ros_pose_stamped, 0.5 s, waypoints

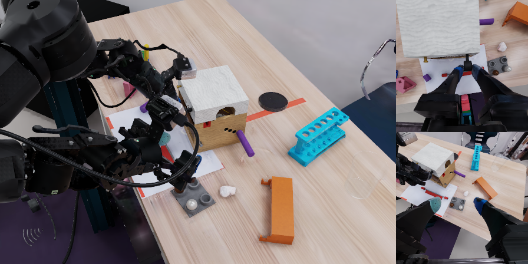R 160 -199 217, 74 33 -59, 41 -91 -1, 69. L 227 -27 136, 53 -10 -84, -19 -98 0, 17. Camera -18 -644 771, 29 62 -73, 91 -43 0
right_pose: {position: {x: 0.1602, y: -0.1988, z: 0.2170}, orientation: {x: -0.871, y: -0.184, z: -0.444, w: 0.097}}
right_gripper: {position: 0.0687}
left_pose: {position: {x: 0.2272, y: -0.0266, z: 0.1364}, orientation: {x: 0.956, y: -0.091, z: 0.277, w: 0.025}}
left_gripper: {position: 0.0170}

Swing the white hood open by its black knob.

right_pose: {position: {x: 0.1601, y: -0.1988, z: 0.2169}, orientation: {x: -0.871, y: -0.184, z: -0.444, w: 0.097}}
right_gripper: {position: 0.0697}
left_pose: {position: {x: 0.2967, y: -0.0353, z: 0.2380}, orientation: {x: 0.915, y: -0.089, z: 0.392, w: 0.040}}
left_gripper: {position: 0.0107}
